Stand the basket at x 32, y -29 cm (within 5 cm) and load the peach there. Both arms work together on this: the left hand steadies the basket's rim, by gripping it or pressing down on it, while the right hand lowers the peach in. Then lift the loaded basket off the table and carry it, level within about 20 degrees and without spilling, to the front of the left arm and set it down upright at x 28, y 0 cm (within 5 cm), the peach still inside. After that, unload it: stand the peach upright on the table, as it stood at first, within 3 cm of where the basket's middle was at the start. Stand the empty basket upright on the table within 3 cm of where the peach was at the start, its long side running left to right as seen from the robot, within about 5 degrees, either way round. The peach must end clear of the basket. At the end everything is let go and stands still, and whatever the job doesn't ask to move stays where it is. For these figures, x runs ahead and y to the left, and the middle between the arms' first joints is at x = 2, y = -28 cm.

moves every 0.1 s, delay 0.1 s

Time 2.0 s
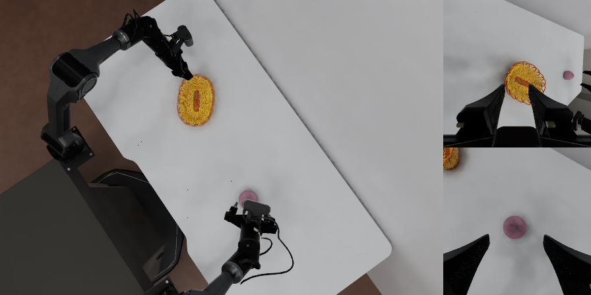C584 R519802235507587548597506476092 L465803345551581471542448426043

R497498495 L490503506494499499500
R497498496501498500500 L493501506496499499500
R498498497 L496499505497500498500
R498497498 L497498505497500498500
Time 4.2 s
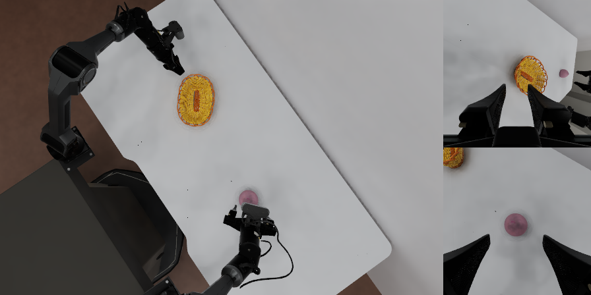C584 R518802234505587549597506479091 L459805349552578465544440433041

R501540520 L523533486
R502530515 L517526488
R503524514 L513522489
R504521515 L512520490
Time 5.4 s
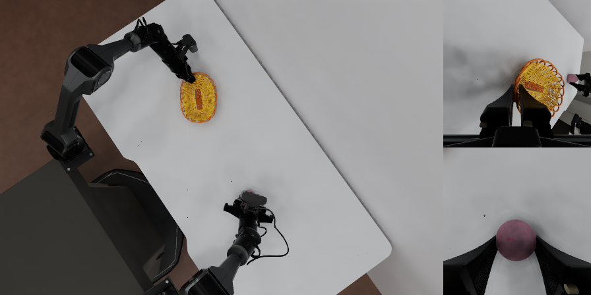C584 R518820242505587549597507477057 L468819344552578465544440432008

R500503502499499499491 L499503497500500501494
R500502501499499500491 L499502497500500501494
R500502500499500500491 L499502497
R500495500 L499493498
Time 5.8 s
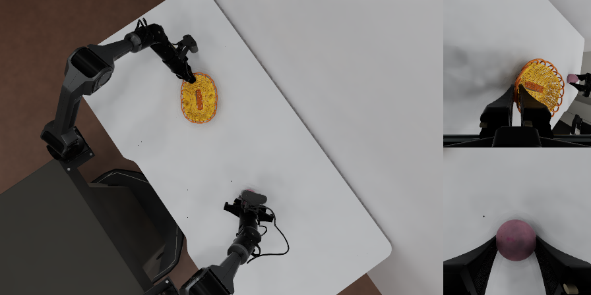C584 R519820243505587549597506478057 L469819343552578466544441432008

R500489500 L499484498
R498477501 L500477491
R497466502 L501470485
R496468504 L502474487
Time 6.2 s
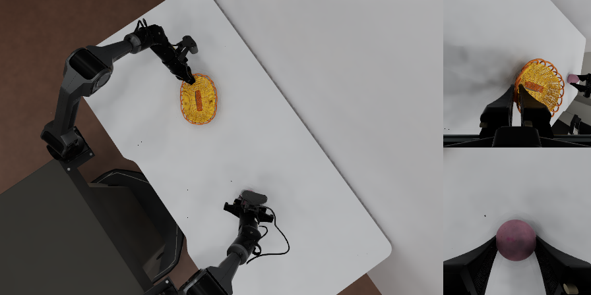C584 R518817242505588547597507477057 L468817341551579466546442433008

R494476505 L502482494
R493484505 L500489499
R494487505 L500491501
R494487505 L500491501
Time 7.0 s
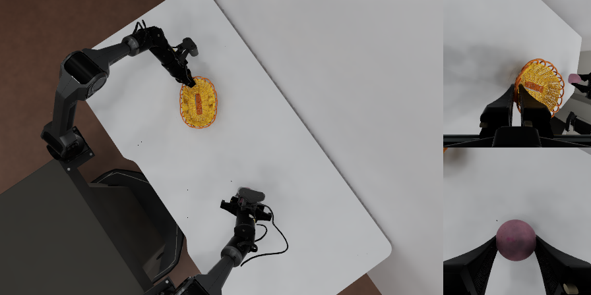C584 R516810244505588547597506477057 L469813338551579465545441432008

R499493502 L501497503
R499493502 L501498503
R499495502 L500499502
R500497501
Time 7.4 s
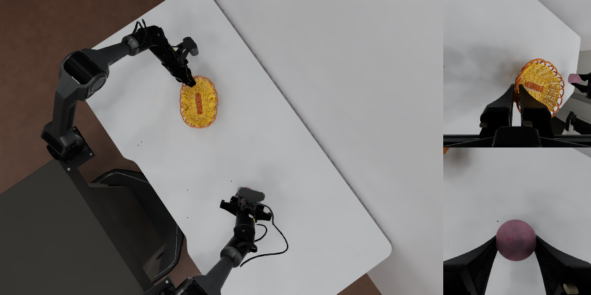C584 R515809244505588548597507477057 L469812338551578465544441432008

hold
hold
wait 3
R494498502501496500490 L502501485501503500494
R488497504501492500490 L503501470501505500494
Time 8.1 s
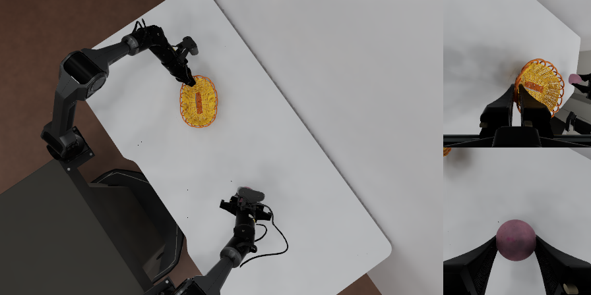C584 R515808245505587548597507478057 L469811338551578465544441432008

R482496506501488501490 L504502458502507500494
R479496507501487502490 L506503452502508499494
R478496507501486502490 L508503452502508499494
R484497505500489501490 L507502465502505499494
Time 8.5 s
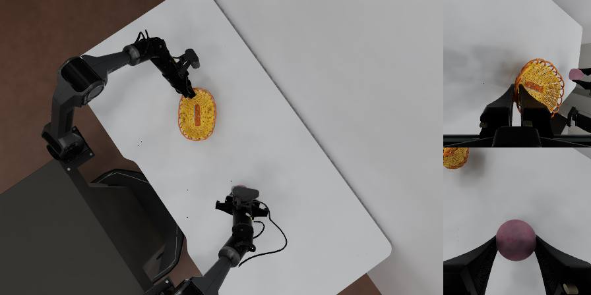C584 R510807247498587549599508489057 L469811326548579463539443428008

R484496505500489501490 L506502465502505499494
R483496506501488501490 L506502462502505499494
R480496506501486501490 L507503456502506499494
R484497505501489500490 L506503464501505499494
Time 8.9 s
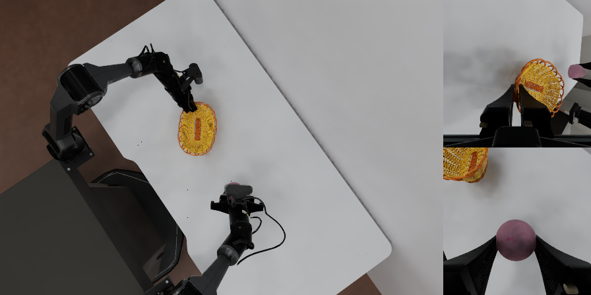C584 R505805249491586549600510502057 L471811315546580461534444424008

R484496505501489500490 L505502464501505499494
R483496506500488501490 L505502461502506499494
R480495506500486501490 L506502456502507499494
R484497504500488501490 L505502464501505499494
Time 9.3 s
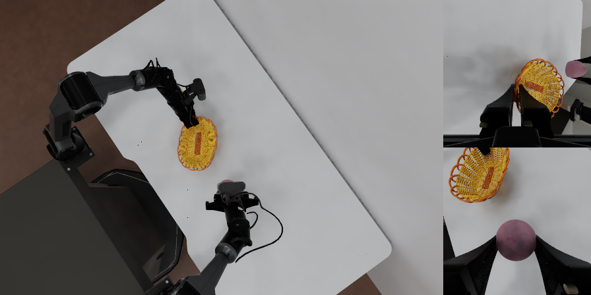C584 R500804251484586549598511514057 L473811303544580460528445421008

R482498504500487501490 L504504464501505499494
R481497506501486501490 L504506461502505499494
R478497506501485501490 L504507458502506499494
R473500508501482501490 L503516466502505499494
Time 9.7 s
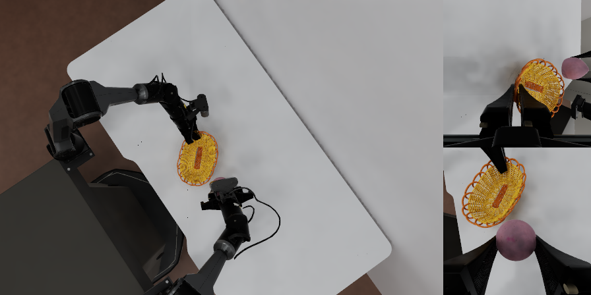C584 R494802253477585547596511527057 L474812291541581458523446419008

R468503511500480502490 L503525476501503499494
R466512514500482502490 L502526487
R467520514499485502490 L499527493
R478518509499490502490 L497519496
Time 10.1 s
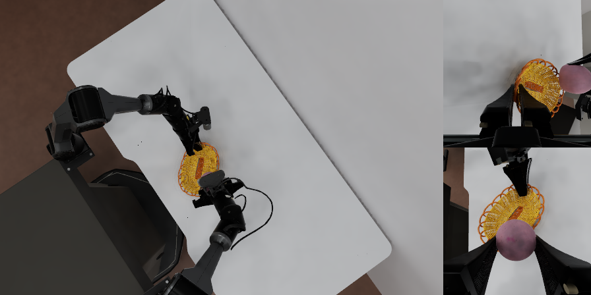C584 R484802258467584543588511546057 L476816284542580457518447417008

R485520509500495501490 L497513497
R490521510 L497510496
R492520509 L497509496
R493519508 L497509496
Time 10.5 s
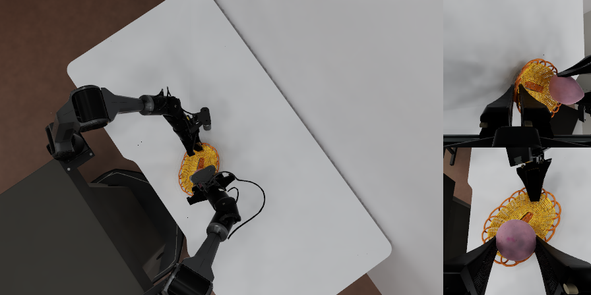C584 R479807261463584540584512552057 L476818284542580457518447417008

R495517507 L496509496
R495516507 L497508497
R496514506 L498505498
R497513505 L498504499
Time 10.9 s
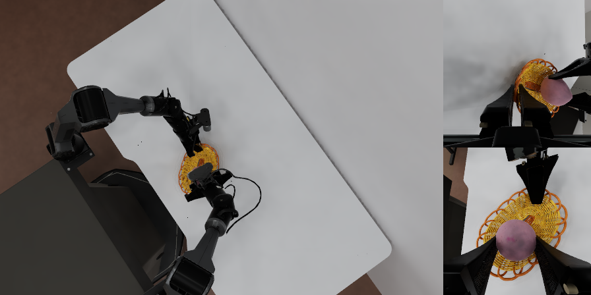C584 R477812263463584540584512552057 L475819283542580457518447418008

R497512505 L498504499
R497512504 L498503499
R497512504 L498503500
R498510503 L498503500
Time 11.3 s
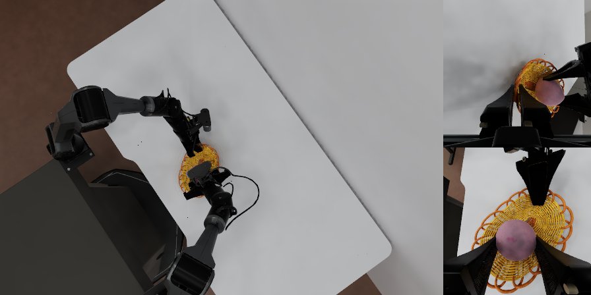C584 R476814264463584540584512552057 L476819283542580457518447418008

R499508502 L498503500
R499506501 L498503500
R500505501 L498502500
R500505500 L498502500
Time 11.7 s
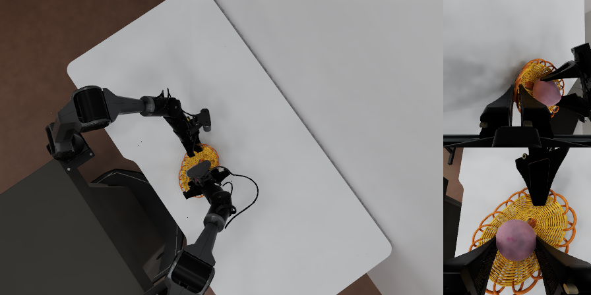C584 R475815264463584540584512552057 L476819283542580457518447418008

R500504500 L498502500
R500503500 L498502500
R500502500 L499502500
R500502499 L499502500
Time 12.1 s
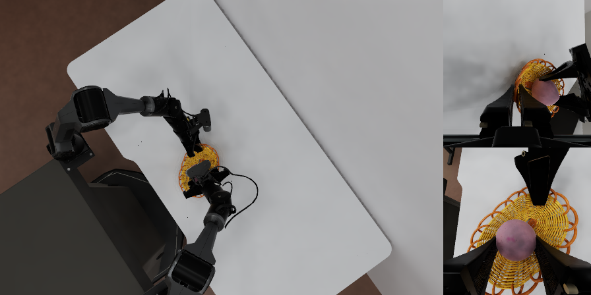C584 R475816265463584540585512552057 L476819283542580457518447418008

L499502500
L499502500
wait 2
R500501499499500501515
R500501499499500501515
R501501499499501500510
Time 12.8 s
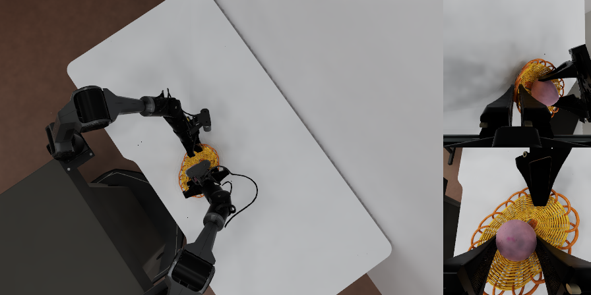C584 R474816265462584540584513553065 L476819283542580457519447418008

R503501499
R503501499
R502501499
R506492495
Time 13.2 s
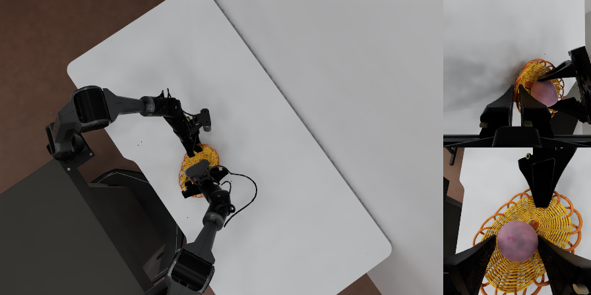C584 R474816265462583540584513553070 L476819283542580457519446418008

R510482490
R515471485
R517463481
R511464482
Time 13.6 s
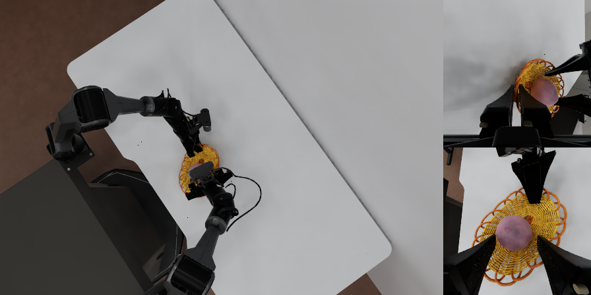C584 R479811262464584540586512550070 L476819283542580457519446418008

R508462481501497502506 L499489500
R507459480501497502506 L499478500
R506462482501497502505 L494466504500498500494
R505467485501497501500 L489455509500497499494
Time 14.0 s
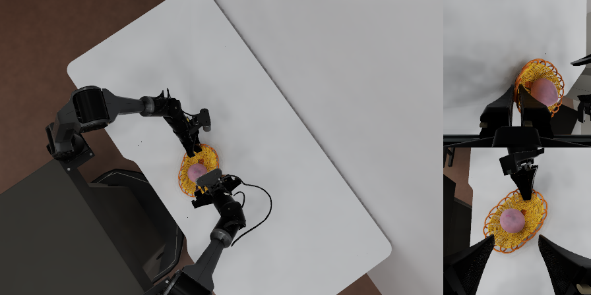C584 R484801257464584540586513550076 L474819283540582458521447418008

R501477491501497501500 L495457508500497497494
R498484496 L491463515499493495494
R496489499 L483471522499489494494
R496490500 L478475527499487494494
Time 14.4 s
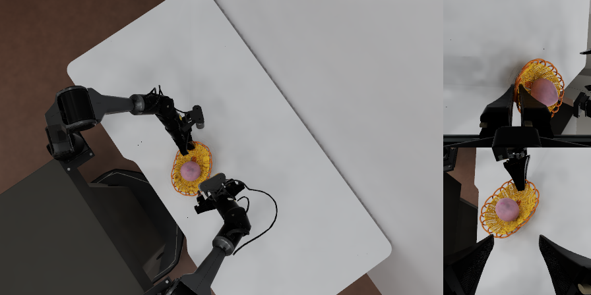C584 R486796254463584540585514550077 L467813285538583460526449418008

R496490500 L480476531500486493494
R496490501 L481477533501485492494
R497492501 L479479533502485492494
R498496501 L490480524502489492494
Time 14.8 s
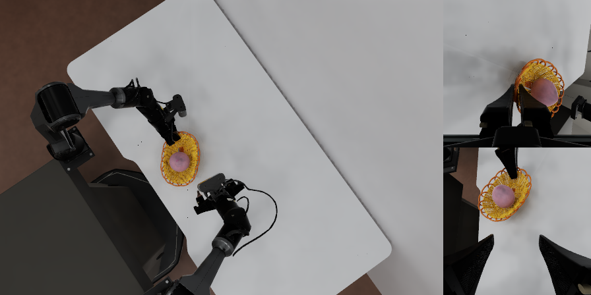C584 R486795254463584540585514551077 L457812292542583464537448423008

R498498500 L490480525502489492494
L487480528502488492494
L480481532502486493494
L490481525502490493494
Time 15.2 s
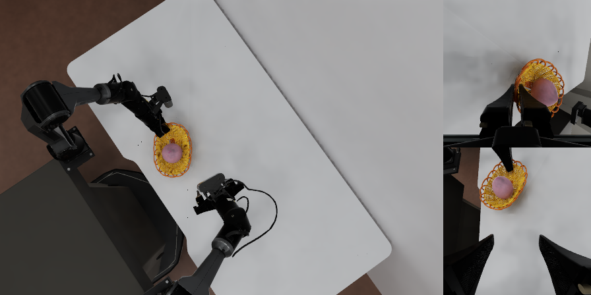C584 R485793254462583540585513552077 L447812300547584471547449428008

L489482525502490493494
L485482528502488493494
L479482531502486493494
L489482523502490493494
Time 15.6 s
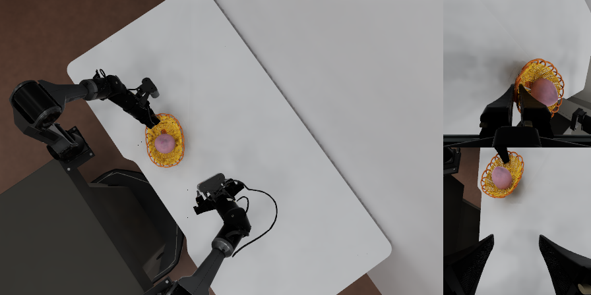C584 R485793254462583540585513552077 L438812307550584478556449435008

L489482523503491492494
L484482527503489492494
L478483532503487493494
L488483525503491493494
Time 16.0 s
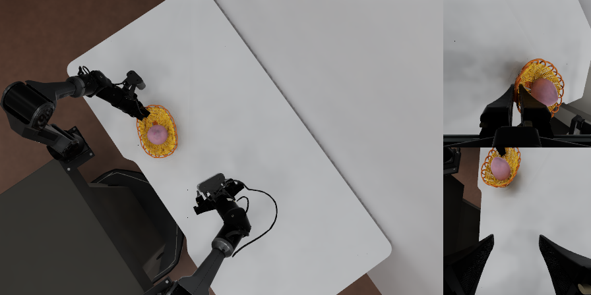C584 R485793254462583540585513552077 L430812313553583484564449442008

L487484524504491494494
L481485527504491494494
L475486531504488495494
L473490533504488495494
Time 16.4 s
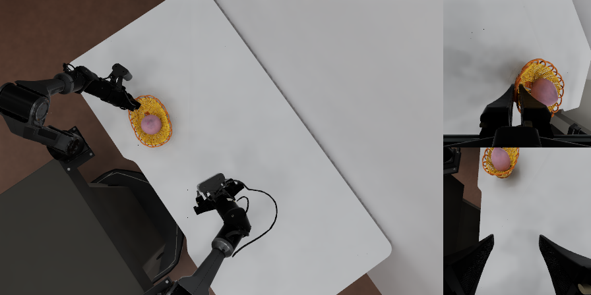C584 R485793254462583540585513552077 L422811320555583492570448451008

L473495532504488495494
L480496526504492495494
L491504517504496496494
L499511512504498496494
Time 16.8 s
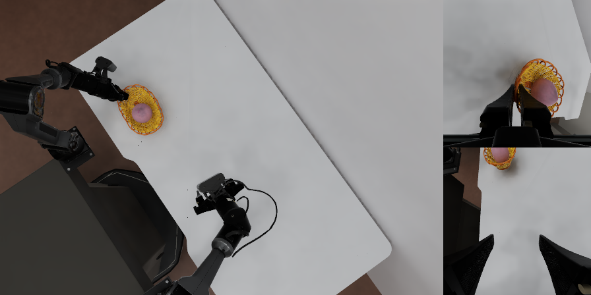C584 R485793254462583540585513552077 L412813328556583499575448460008

L503511511504499496494
L503507514505498496494
L504500514505498497494
L503497514505498497494
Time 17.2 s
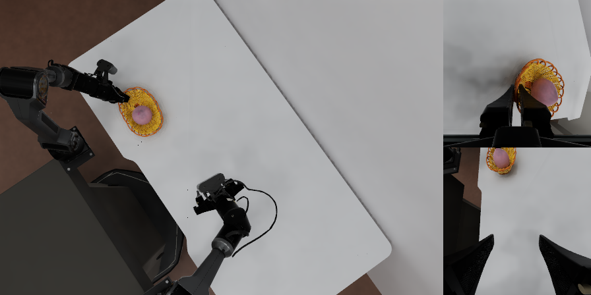C584 R485793254462583540585513552077 L412819327558582498574446459008

L501497513505497498494
L501497512504497499494
L500497512504497499525
L499497512504497500525
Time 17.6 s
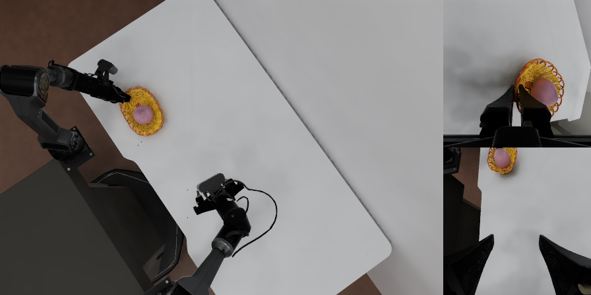C584 R485793254462583540585513552077 L413819327559581499573446459011

L500496512504498499518
L502493513504498498500
L503492511504499498500
L503493510504499498500
